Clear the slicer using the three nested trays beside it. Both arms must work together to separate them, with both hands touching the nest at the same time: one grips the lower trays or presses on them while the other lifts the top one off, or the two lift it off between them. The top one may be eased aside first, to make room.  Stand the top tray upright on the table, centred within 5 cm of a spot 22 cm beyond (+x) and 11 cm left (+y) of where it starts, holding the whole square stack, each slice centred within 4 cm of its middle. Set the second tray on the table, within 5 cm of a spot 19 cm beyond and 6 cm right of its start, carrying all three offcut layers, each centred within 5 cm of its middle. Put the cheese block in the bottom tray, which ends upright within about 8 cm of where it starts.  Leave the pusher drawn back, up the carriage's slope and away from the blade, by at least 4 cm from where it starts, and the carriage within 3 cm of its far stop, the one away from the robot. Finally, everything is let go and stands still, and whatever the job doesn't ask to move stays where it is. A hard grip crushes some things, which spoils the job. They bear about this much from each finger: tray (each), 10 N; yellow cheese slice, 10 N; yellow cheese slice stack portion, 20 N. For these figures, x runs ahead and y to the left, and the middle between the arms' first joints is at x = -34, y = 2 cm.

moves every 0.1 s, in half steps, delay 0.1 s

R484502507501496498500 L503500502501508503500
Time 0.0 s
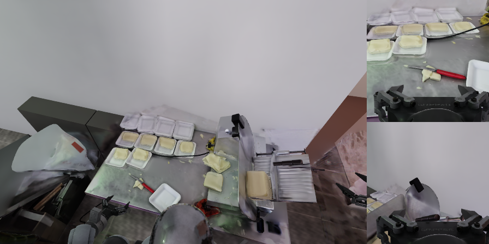C549 R649668334461529587592501540102e625691213 L418778353527557578595500468102e407731205

R469502514500492496500 L508500502500514504500
R435506529501484491489 L511502504501528510493
R408508540502478489488e507494511 L517502507502542513493e404458542
R391510546503474488483e511496518 L516506509503546515490e395454555
R392514548501476487489 L517508507502546517494
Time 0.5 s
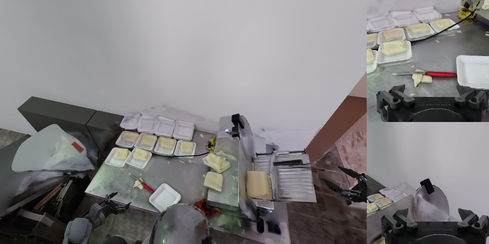C549 R635669340453531583586495550091e626691216 L423777355541558570583507445096e394726212

R387514548501474487485 L518508505502546517491
R387518544499474486490 L517504510503548518494
R388522542499476486485 L516504512506546517491
R390524543500476484490 L516504512508546518494
R389530540500476484485e527512557 L517506510508546518491
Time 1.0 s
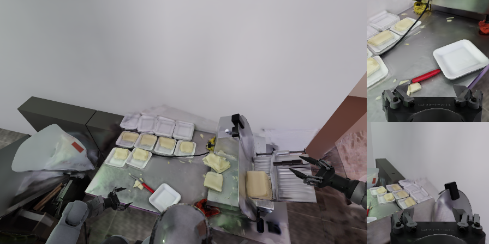C549 R608673352441537572573486567070e631691224 L429778356558563551550521416084e374718230

R390534538498476483490e528512564 L519504511508546518494
R390538536497478485486 L519506511510546519491
R391540534497478485490 L519506511511546518494
R394548529497480482485 L519506511511546518491
R394552529495480481490 L516508512511546520494
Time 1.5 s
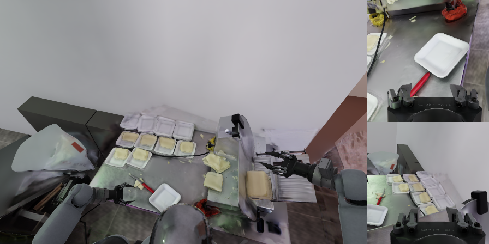C549 R582683362435547560557477579049e637691240 L436779358565570530506534406072e362710251

R395556527495480481485 L519508511512544519491
R396556525495482481490 L520508509512544519494
R399564518493484480485 L520510509512546519491
R400570514493484480490 L521508512513546517493
R403576511491484479485 L519510511513544517491
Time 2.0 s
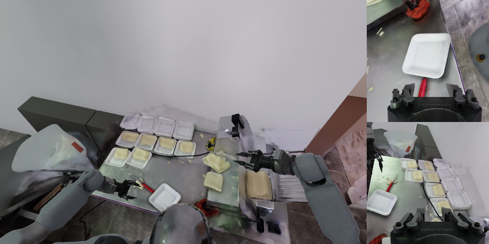C549 R557697369437561548540472587028e641688261 L441781360561578511461542418060e357697274

R407578509491486476490 L519512511514544520494
R411588507490490473487e484392569 L522512510515546518492
R409600501489490471491e472380576 L523514508515546518494
R421604494488492472492 L520516509515544518493
R429602491486496476500 L523514508516544516495
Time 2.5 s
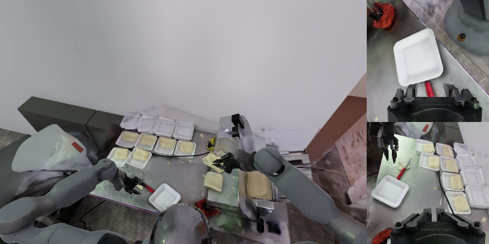C549 R535718372446575537527473593008e637670280 L447784363549587500426542448049e360681296

R435606485485498478494e436396588 L525512509519544515500
R441608482486500476500 L525512509519544515500
R445612475485502478500 L528514507519546515500
R445616471484504479500 L527514509520546514500
R448618466484506479500e392452608 L528514507520544514500
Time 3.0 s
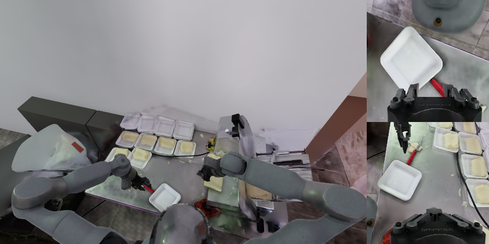C549 R518744369461588528524480595000e620650303 L452787367535593499407535491046e368673312

R447618463484508479500e382470610 L528514507522542515500
R447618460484510479500 L529514505523544513500
R443618458485512482500 L529516505524544511500e531476539
R442616453486516485500e362522596 L529518505524542511500e534474538
R439616449486518485500e350526585 L526516503525542512500
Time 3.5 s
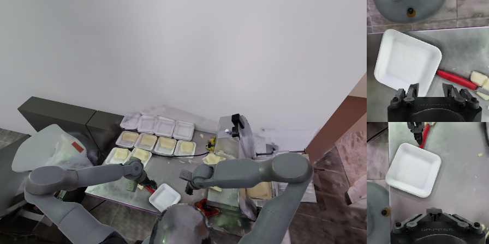C549 R504774359479596519533489594000e592647330 L459791370525596509408520535046e375669322

R453606457489514482500 L524516502522536510500
R456594461491512488500 L523516500518532508500
R468564475493510492500 L516512500513522505500e525484521
R479540484496506495500 L509508496507514504500e521480516
R490518497e491524511 L503502499503506502500
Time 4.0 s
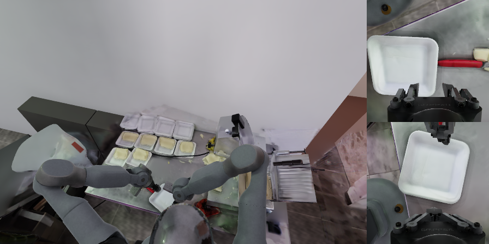C549 R494795349491599512544493590000e565657344 L464795372521596520421505561046e381667329

R498508499e504516505
hold
hold
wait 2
R498512496 L500514496
R498526492 L502526492
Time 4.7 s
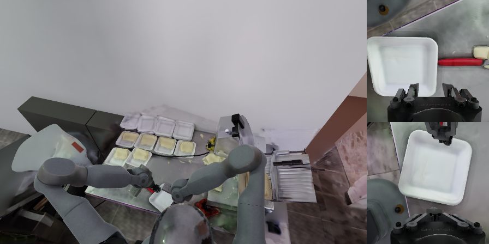C549 R493797349492599512544493589000e564660346 L464795372521596520422504562046e382667330

R499548490 L502548489
R501564491e502572520 L501560494
R501554494e511570518 L498552496
R500536493 L496536500
R494514503 L502516501
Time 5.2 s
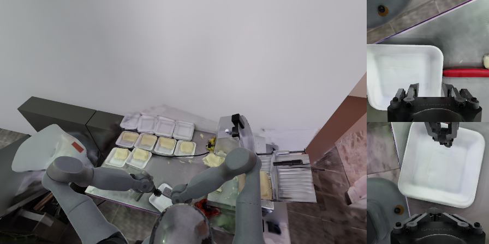C549 R493809347492599512544493589000e564671349 L465806370521596520421505562046e385671334

R494506506 L506506494
R492502507e508518502 L508500493
R493500505e508520502 L511500493
R494500503 L507502495
R495500504 L506502494
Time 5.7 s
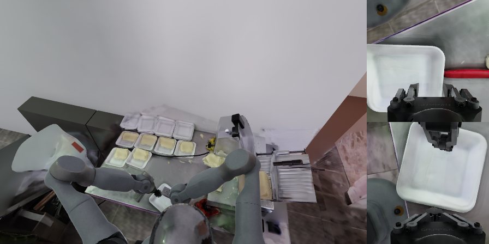C549 R491810348492599512544493589000e565675350 L465807370521596521421504561046e386672336

R495488504 L506490494
R495476504 L506480494
R495464504 L505468496
R495460504 L506462494
R495464504 L506468494
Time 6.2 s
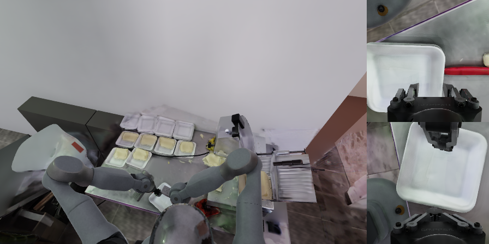C549 R491806348492599511544493589000e566672349 L465803370521596521421504561046e385670334

R495472504 L507474495
R495484504 L506488494
R496492507 L505494496
R497496505 L504500493
R497496505 L504500493
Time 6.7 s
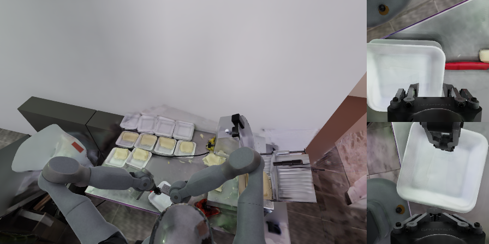C549 R491802348492599511544493589000e567669348 L465798370521596521421504561046e384668332

R495496504 L506500494
R495496504 L506500494
R495496504 L504500493
R496496502 L503500495
R496498502 L503500495
R496498502 L505500496
R496498502 L505500496
R496498502 L505500496
R498498503 L503500495
R498498503 L503500495
R496498502 L502500497
R498498503 L502500497
R497498505 L504500498
R497500505 L504500498
R494500522503496502500 L498502511498496499500
R491500539505494503500 L493502524497492501500
R490504573510492503500 L486504549497486501500
R488506597513488505500 L479506569497482501500
R486506609515488506500e490496501 L475508576498480499500
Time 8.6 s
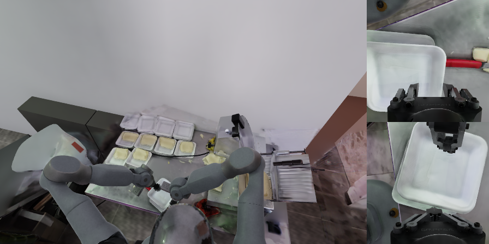C549 R489802356489598515537490592000e567669348 L463799377518596521417504555046e385668333

R486506609515488506500e481492501 L477506577498478499500
R484504613515486506500 L476506578497478501500
R482504612515486506500 L477504581499480502500
R479506608515488506500 L478504579500478500500
R478508603514486508500 L479506580498478499500
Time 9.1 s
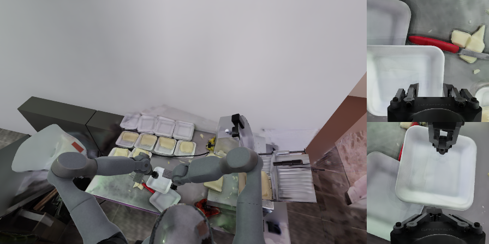C549 R486803383482595524525480595000e565670349 L455801396513597522408504538046e389669338

R478506603514486508500 L479504580498480499500e537500528
R478506603512486507500 L481502581500480500500e540500530
R476508590510488506500e495546509 L482504572499482502500
R480512576510490506500e500552507 L485508563500484500500
R482524543504494505500 L493516544503490499500
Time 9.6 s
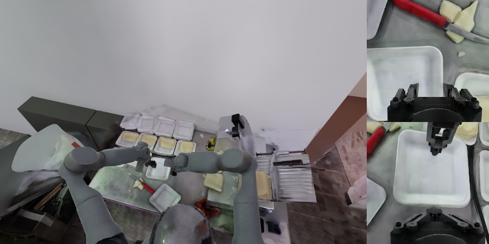C549 R482805408474591533513470594000e561676350 L450803413509597522402504521046e397671344

R486534520 L498526527502494501500
R490536501 L500530512
R491534492 L502526508
R497520489 L499512509
R503510488 L497502510e510492503
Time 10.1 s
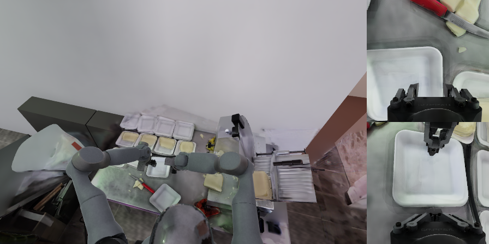C549 R481811414472590534512468594000e561685351 L449809417507597522402504517046e400675347

R510504487e524508498 L493498508e510488503
R516504488e527508497 L489496507
R518508485 L485496510
R520510486 L482498511
R513510489 L481498510
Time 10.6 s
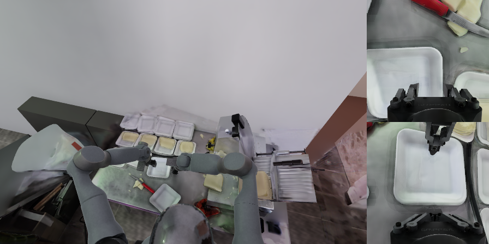C549 R483811413471590534512469594000e565686351 L449810417509597522402505518046e401674348

R509508492 L482498511
R508508493 L485498510
R508508493 L485496510
R508508493 L486496508
R508508493 L488498509
R506506494 L491498508
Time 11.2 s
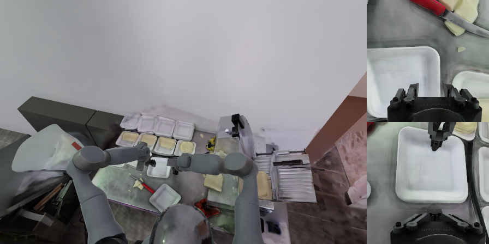C549 R484811412471590533512469594000e566686351 L448810417508597522402505518046e401674347

R504504498 L493498505
R504504498
hold
hold
hold
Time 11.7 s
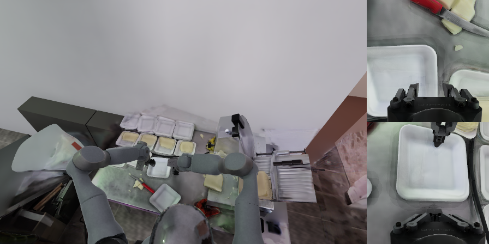C549 R484812412471590533512469594000e567685351 L447809418508597523402504517046e400673347

hold
R505482491 L499480495
R511462485 L497460489
R517436471499502502500 L502438476499504497500
R520422454499504502500 L507426460499506497500
R514446411492510498500 L524450431501518498500
R504472376485518494500 L545482401501528498500e475466467
